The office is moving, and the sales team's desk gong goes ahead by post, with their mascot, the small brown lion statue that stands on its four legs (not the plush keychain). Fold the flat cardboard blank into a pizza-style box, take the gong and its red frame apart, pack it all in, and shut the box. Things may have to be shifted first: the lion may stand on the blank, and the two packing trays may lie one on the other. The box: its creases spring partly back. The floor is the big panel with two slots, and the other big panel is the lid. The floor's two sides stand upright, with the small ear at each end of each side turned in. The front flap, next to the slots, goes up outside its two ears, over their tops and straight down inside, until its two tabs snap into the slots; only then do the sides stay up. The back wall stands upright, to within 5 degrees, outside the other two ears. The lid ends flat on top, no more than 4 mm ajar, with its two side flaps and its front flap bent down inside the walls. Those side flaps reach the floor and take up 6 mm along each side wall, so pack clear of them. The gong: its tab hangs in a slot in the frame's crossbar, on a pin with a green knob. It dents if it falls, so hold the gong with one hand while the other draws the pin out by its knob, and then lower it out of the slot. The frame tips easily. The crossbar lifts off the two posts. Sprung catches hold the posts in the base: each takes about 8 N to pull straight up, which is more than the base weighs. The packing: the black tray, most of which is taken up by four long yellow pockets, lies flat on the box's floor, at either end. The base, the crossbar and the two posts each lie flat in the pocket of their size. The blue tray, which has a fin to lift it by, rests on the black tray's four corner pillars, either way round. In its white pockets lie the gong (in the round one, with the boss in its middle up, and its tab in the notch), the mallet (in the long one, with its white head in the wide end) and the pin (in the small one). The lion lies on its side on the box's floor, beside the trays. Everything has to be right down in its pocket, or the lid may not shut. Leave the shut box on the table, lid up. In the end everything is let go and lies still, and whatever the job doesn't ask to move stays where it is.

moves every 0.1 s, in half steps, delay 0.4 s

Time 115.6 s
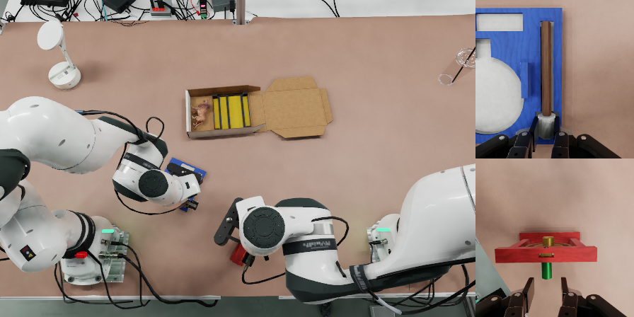C570 R512712263500600501548499588036e617590270 L449757300503600505591499459021e398593291

R497502495 L501508498
R497502495 L501508498
R497502495 L501508498
R497502495 L501508498
R497502495 L501508498
R501516490 L501508498500500503514
R502532486 L501508498500500503508
R502540486 L501508498499500502508
R502544489 L498508499
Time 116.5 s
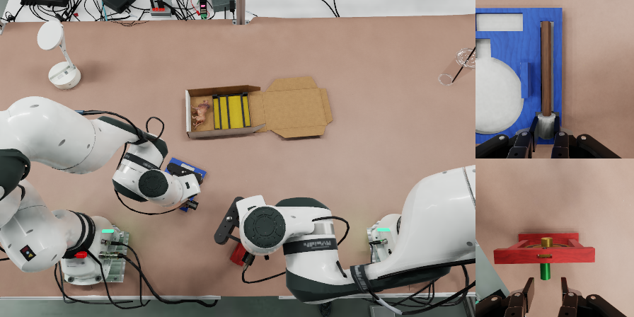C570 R512712264500600501548499588036e617590270 L449757300503600505591499459021e398593291

R501544493 L496492499
R500500500500500500500 L500500500500500500500
R500500500
R499494502
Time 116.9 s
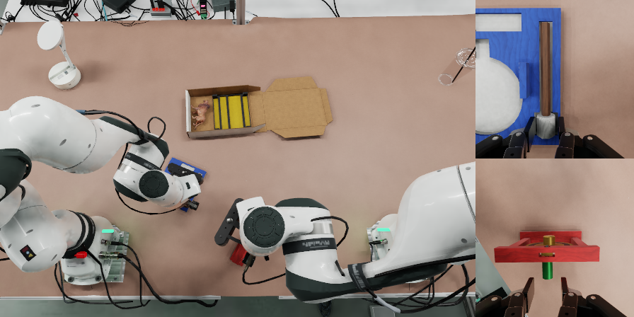C570 R512714262500600499548500588036e616590271 L450757300503600506591499459030e398593291

R499494502
R499494502
R499498502 L496486502
R499504502 L496470502
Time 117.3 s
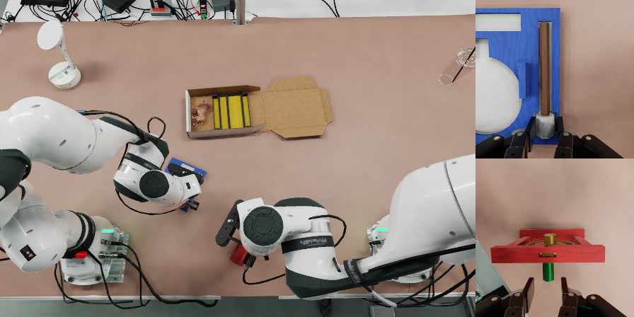C570 R513717262501600498548501588036e614590273 L450757300503600505591499459029e398593291

R497510503506500502500 L496452502
R497516503506500502500 L492434501
R497522503506500502500 L488422505503508497500
R500528503506500502500 L488416508501514493500
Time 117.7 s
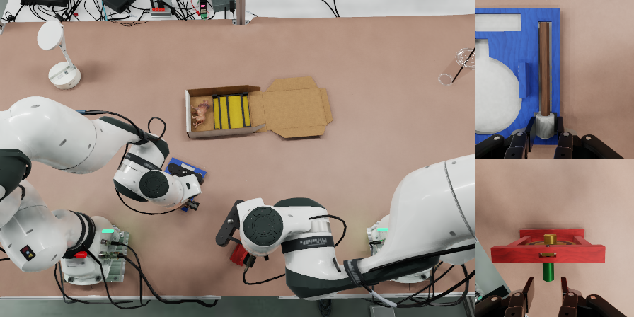C570 R513717262501600498548501588036e614590273 L450757300503600505592499460029e398593291

R499532502 L498422506494526489500
R497534500 L508432499486534485500
R497532500 L519442493479542482500
R496528499 L529450488473544479500
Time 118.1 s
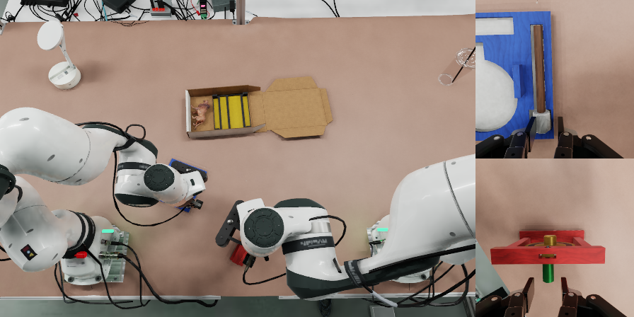C570 R512717262500600499548501588036e614591274 L454753300504600500592497460029e395591286

R494524500 L539452486469546478500
R495522503 L549452484467546477500
R493520505 L553452482467544477500
R493518505 L552454479467544474500
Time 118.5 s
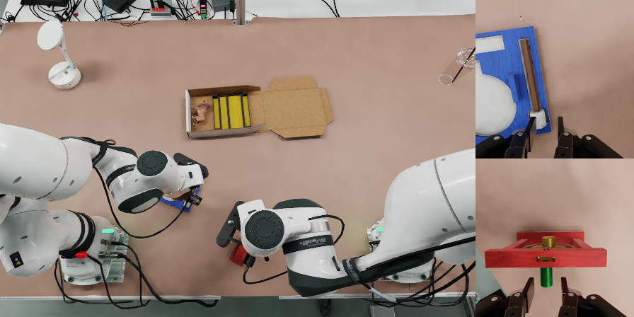C570 R512720262500600500548500588036e613591276 L456746301509599493584488447029e389588279

R492516503 L552458474467544474500
R493516502 L552464471466544475500
R493514502 L550472470473540471500
R492512501 L551476473481536464500
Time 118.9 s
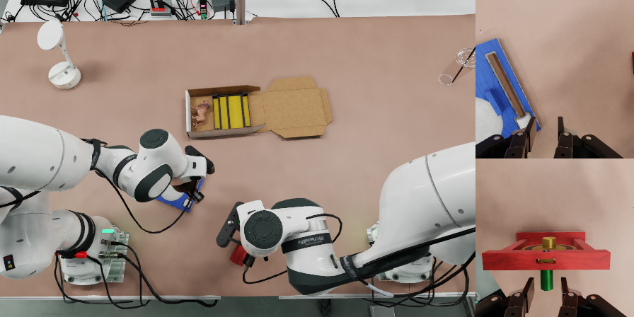C570 R512722262500600500548500588036e611592278 L462741300514596476569473433029e388588280

R492512501 L546480471490532457500
R492510501 L540480469497528452500
R494508498 L536476465501526448500
R495506496 L536474462503526444500
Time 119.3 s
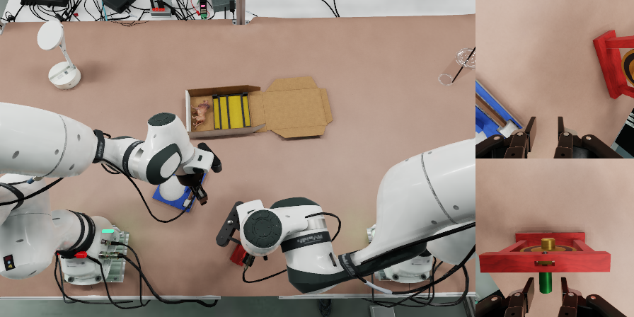C570 R512723263500600500548500588036e610592279 L468736298517590459550456425029e390589282

R496502499 L531474455506524444500
R497498500 L527476454508524443500
R496496502 L525476453509524444500
R499496502 L525476453509524444500
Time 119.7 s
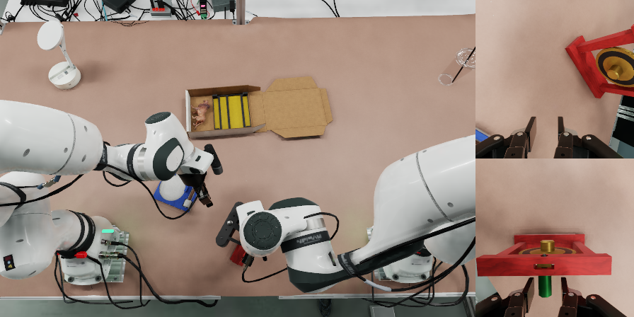C570 R512724263499600501548500588036e609592280 L474736296529584454528447420029e392589283

L527474451508524443500
L528476453508524443500
L528478456508524443500
L529478461508522443500
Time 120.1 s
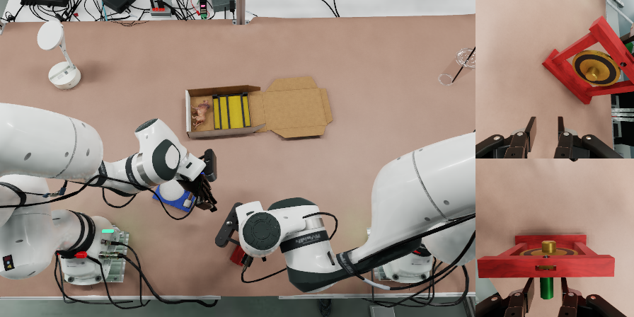C570 R511724262499600500548500588036e609593281 L479734291544576453504445416029e392589283

L529480467509520441500
L531480471509518441500
L533486471508512451500
L538492472506508463500
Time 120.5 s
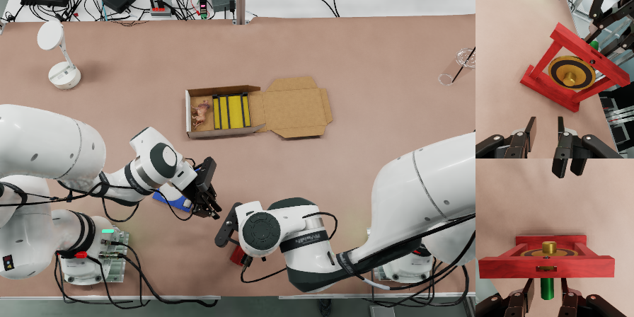C570 R511724262499600500548500588036e609593281 L482733285555565448479450416029e394590284

L541494475505502473500
L537490482504500480500
L537490482503498484500
L534490482502498486500
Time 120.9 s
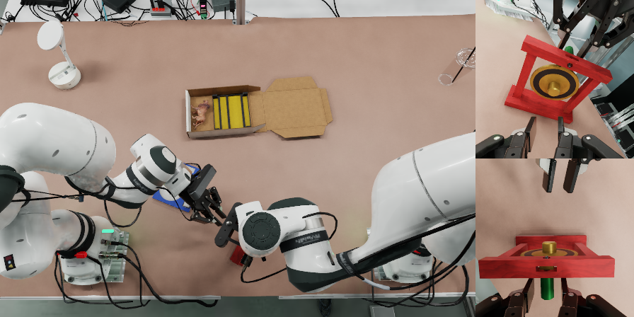C570 R511724262499600500548500588036e609593281 L486733279563553443460459418029e399592286

L533488481503496487500
L531490482502496489500
L530492481502496489500
L529492483504496490500
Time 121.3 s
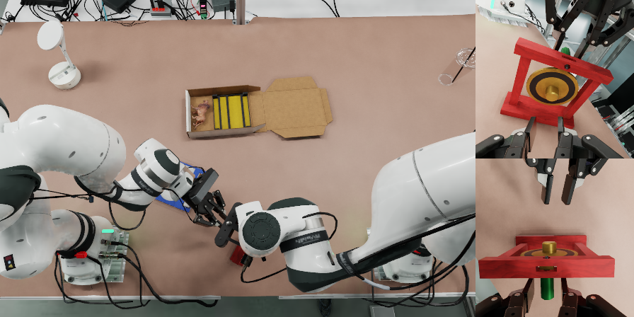C570 R511724262499600500548500588036e609593281 L488735277564550442456462419029e403594287

L529492485504496490500
L523488489504496490500
L521486492504496490500
L518484495504496490500
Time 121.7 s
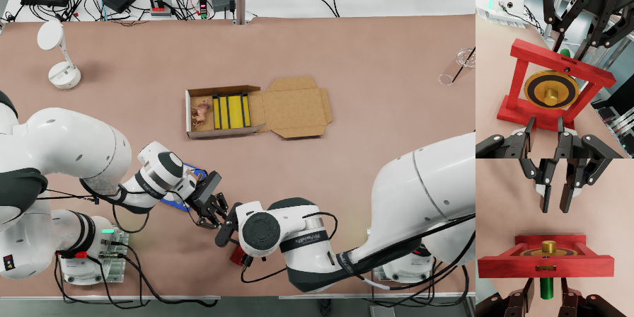C570 R511724263499600501548500588036e609593281 L491736275565549442456462419029e406595287

L517484496504496490500
L515482495504496490500
L515482495504496490500
L512484495502496491500
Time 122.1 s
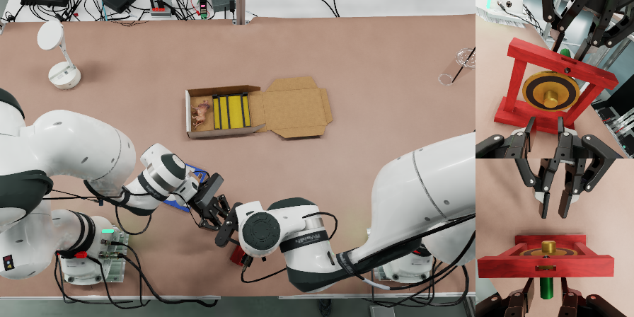C570 R511724263499600501548500588036e609593281 L492736274564549441455462419029e407596287

L507486498502498494500
L502488501
L499490502
L497490503
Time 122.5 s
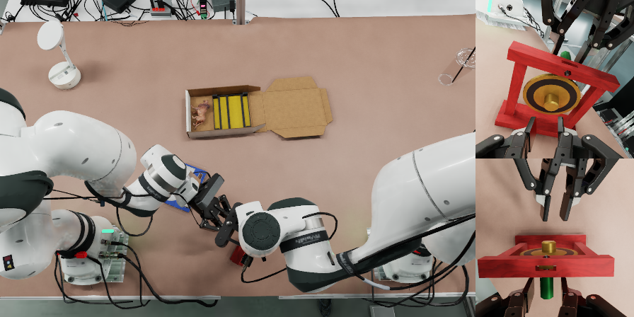C570 R511724262499600501548500588036e609593281 L494736274566548442455464418029e408596287

L497490503
L496490502
L494494500
L494496500
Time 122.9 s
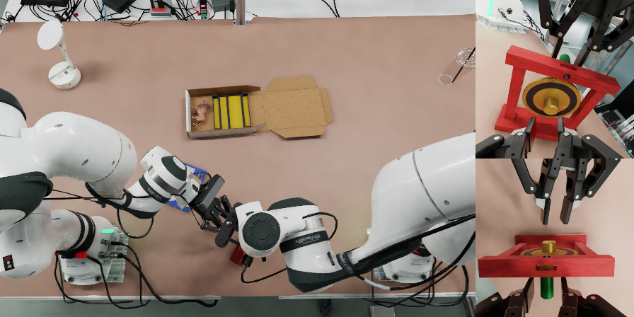C570 R511724262499600501548500588036e609593281 L494736273567548443455465418029e407596286

L493500499
L494502500
hold
hold
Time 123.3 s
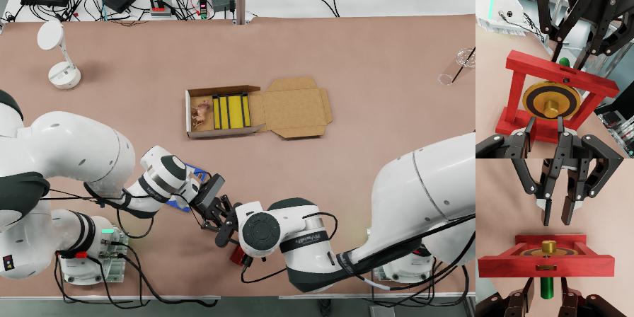C570 R511724262499600501548500588036e609593281 L495734274567547443455466418029e407595286

hold
hold
hold
R501502498 L511508491500500500513
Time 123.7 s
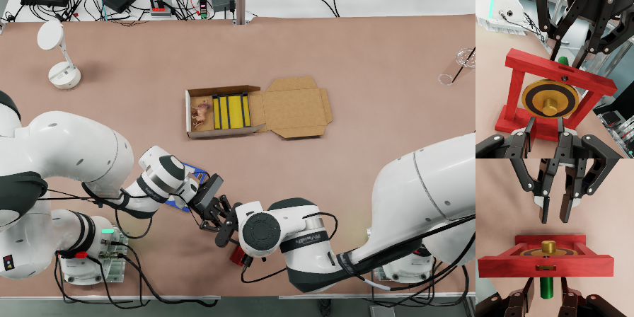C570 R511724263499600501548500588036e609593281 L494734274568547443455466418029e406595286

R501504498 L521516482500502500513
R503506497498500499500 L528522477500502500512
R503506497 L532528475
R501506496 L535534478
R500506497 L534540479
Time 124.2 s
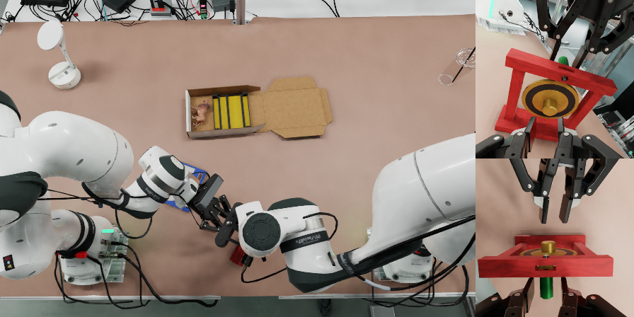C570 R511724263499600501548499588036e609593281 L494734273568547443455465418035e406595286

R500504497 L533544481
R498504496 L530544484
R498504496 L527540487
R498504496 L526538488
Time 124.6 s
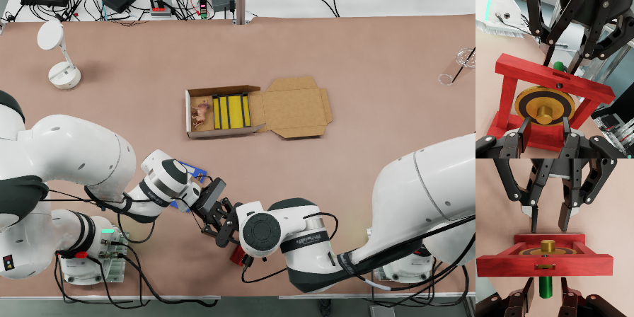C570 R511724263500600501548499588036e609593281 L497734270568546443455465418042e407595285

R498504496 L526538488
R498504496 L527536487
R498504496 L523534489
R498504496 L518532492
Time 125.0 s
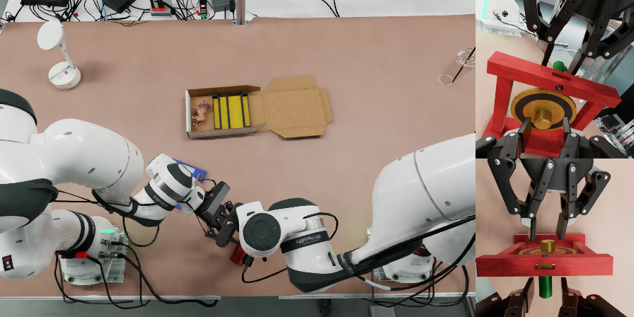C570 R511724263500600501548499588036e609593281 L499736268568546443455465418042e410597285

R497504497 L515530495
R497504497 L513528498
R497504497 L513528498
R497504497 L513528498
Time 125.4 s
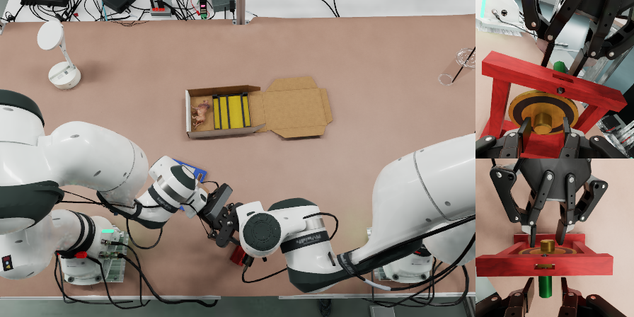C570 R512725263500600501548499588036e609593281 L501737266568546443455465418042e412598285

R497504497 L511526496
R497504497 L508520497
R497502497 L504512501
R496500499 L502502504
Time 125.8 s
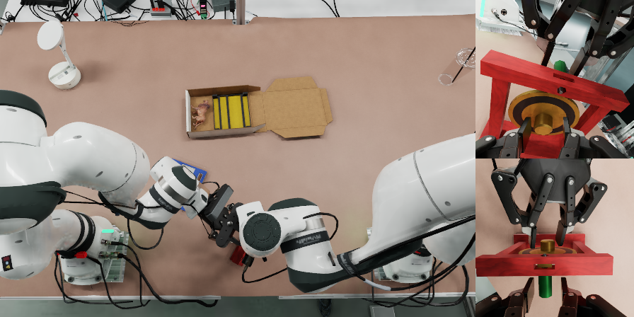C570 R512725263500600501548499588036e609593281 L502738266568546443455465418042e413599285

R494498500 L499496504
R494498500 L498492506
R494498500 L496492505
R494498500 L497492503
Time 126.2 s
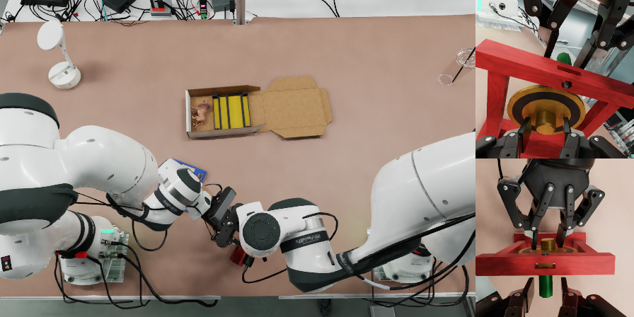C570 R512725262501600500548500588036e608593281 L503742265567547443454465418042e417601285

R494498500 L497490500
R496498502 L496490499
L497490497
L497490497
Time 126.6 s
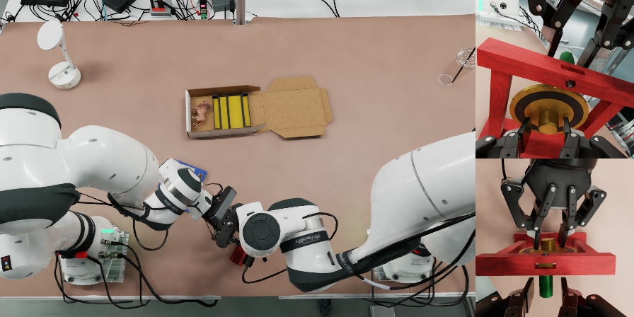C570 R512725262500600500548500588036e608593281 L503742266567548443455465418042e417601286

L496492499
L494494498
L493498496
L494498498
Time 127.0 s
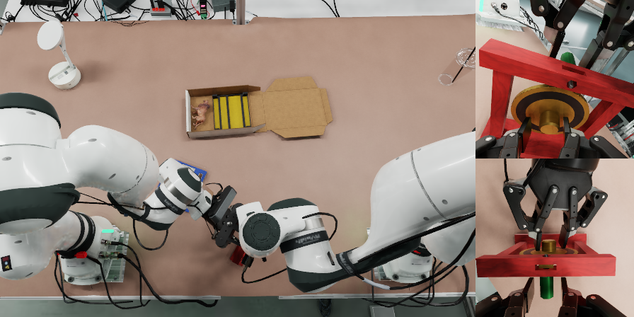C570 R511725262500600500548500588036e608593281 L503742266567548443455466418042e417601286

L496500499
hold
hold
hold
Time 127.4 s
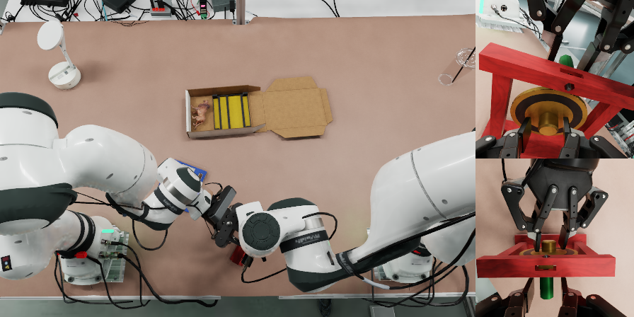C570 R511725262500600500548500588036e608593281 L503741266567547443454466418042e416600285

hold
L501500498498500499460
L501500498498500499460
L501500498498500499460
L500502500498500499474
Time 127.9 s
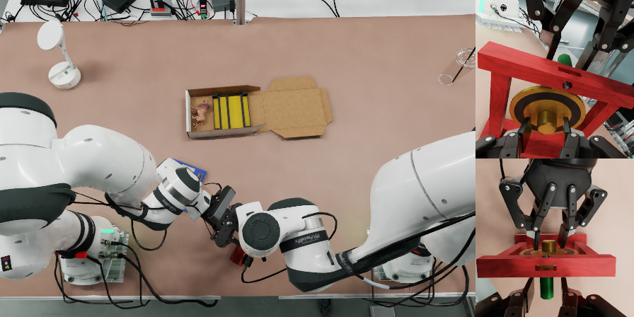C570 R511725262500600500548500588036e608593281 L503741266567547443455466418042e416600285

L500502500500500500476
L500502500500500500476
L501502498500500500476
hold
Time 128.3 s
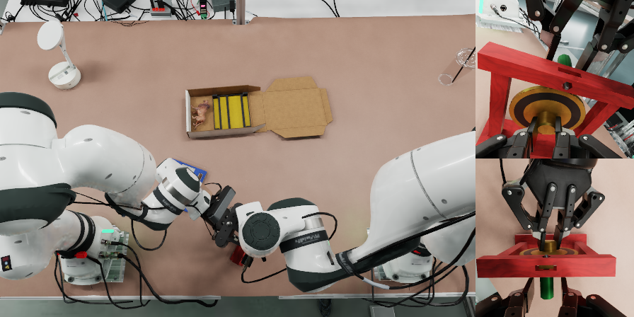C570 R511725262500600500548500588036e608593281 L503741266567547443454466418024e416600285

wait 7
R500500500498500499464
R500500500498500499464
R500500500498500499464
R501500498498500499479
R503500500498500499484
R503500500498500499484
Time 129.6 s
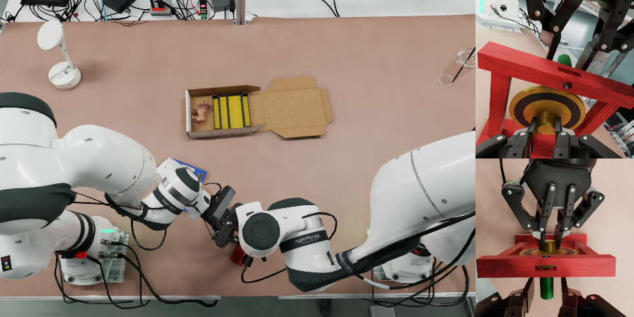C570 R511725262500600500548500588028e608593281 L503741266567547443454465418024e416600285

R503500500498500499484
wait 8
R510500495
R519500490
R527500487
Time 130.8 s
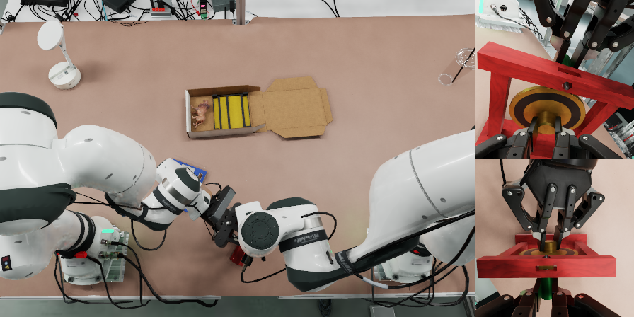C570 R511725262500600500548500588016e608593282 L503741266567547443455465418024e416600285

R536500483
R543500482 L502502504
R550502483507500501490 L501502508
R549502484510500501490 L499502510
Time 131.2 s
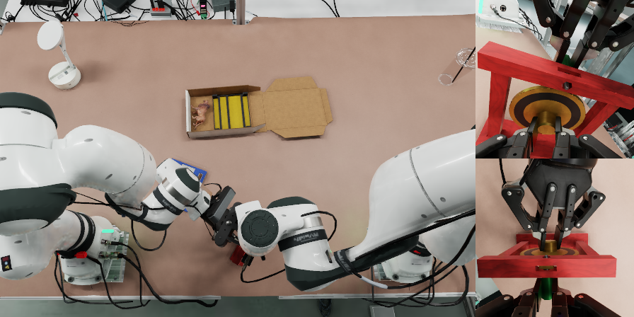C570 R511725262500600498548502588016e608593282 L503741265567547443454465418024e416600285

R547502486511500502490 L499502510
R545500489510500504490 L499502510
R542500492510500504490 L498500509
R538500496512498505490 L499498507
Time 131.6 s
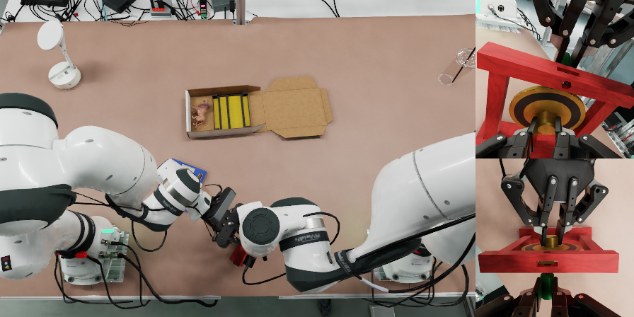C570 R513725260502600495549503587016e609593280 L503741265567547442454465418024e416600285

R531498504513500506490 L503494503
R521494510512500508490 L503492497
R514492515513500509490 L502492494
R508492515512500511490 L502492494
